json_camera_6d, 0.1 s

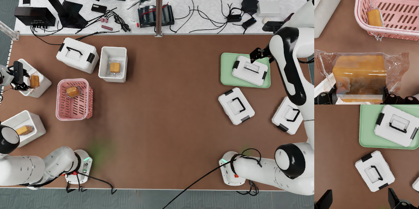R 514 -213 884, 1 27 96, 100 1 -1, 89. L -791 -138 1115, 20 15 97, 16 97 -19, 68. Camera 1302, 0 -19 -98
{"right": {"position": [0.514, -0.213, 0.884], "rotation": [0.008, -0.964, 0.265, 1.000, 0.005, -0.012], "gripper": 0.089}, "left": {"position": [-0.791, -0.138, 1.115], "rotation": [0.966, -0.194, -0.172, 0.162, 0.969, -0.188], "gripper": 0.068}}

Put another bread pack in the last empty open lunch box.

{"right": {"position": [0.514, -0.213, 0.884], "rotation": [0.008, -0.964, 0.265, 1.000, 0.005, -0.012], "gripper": 0.089}, "left": {"position": [-0.841, -0.161, 1.129], "rotation": [0.913, -0.402, -0.070, 0.385, 0.905, -0.178], "gripper": 0.067}}
